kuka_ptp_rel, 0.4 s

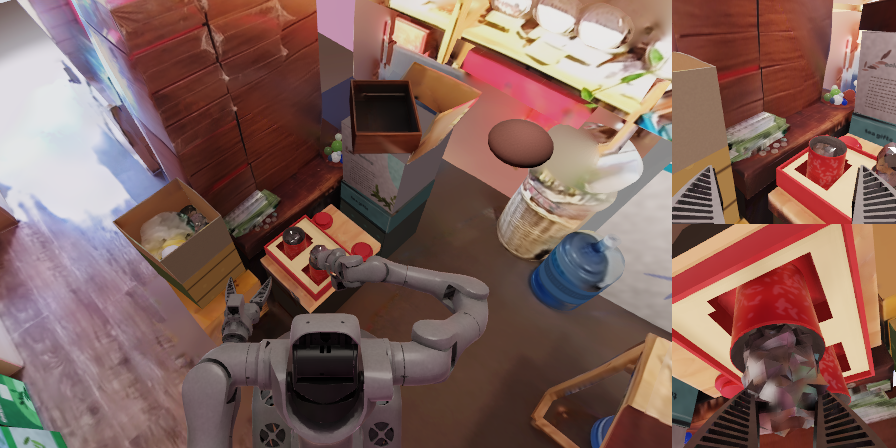R joints -2 -48 -75 -129 -76 22 64, 509 29 167, 61 32 -73, -34 93 12, 51. L joints 127 -3 -8 -163 -6 16 -6, 345 255 276, 94 -1 -34, -1 -100 1, 119. Camera -191 -8 1383, 57 -2 -82, -1 -100 1

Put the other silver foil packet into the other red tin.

R: PTP_REL {A1 -0.22, A2 0.18, A3 -2.99, A4 2.01, A5 -3.15, A6 -2.05, A7 -2.51}
R: GRIP(47.4)
